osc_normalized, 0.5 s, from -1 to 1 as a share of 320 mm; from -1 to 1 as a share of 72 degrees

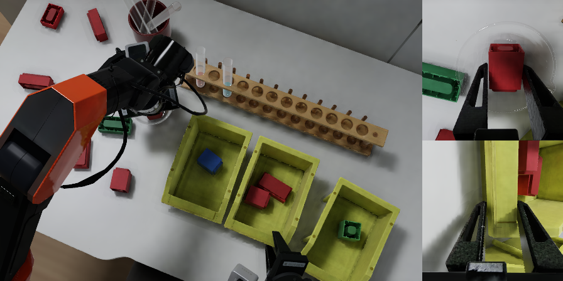R 285 -44 43, 66 46 -59, 65 3 76, 27. L 430 276 39, 21 16 -96, 60 -80 0, 31. Camera 178 29 937, 25 12 -96, 42 -91 0

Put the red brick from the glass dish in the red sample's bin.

[0.000, 0.000, 0.000, 0.000, 0.000, 0.000, 0.71, -0.018, -0.004, 0.168, -0.006, -0.012, -0.007, 0.60]
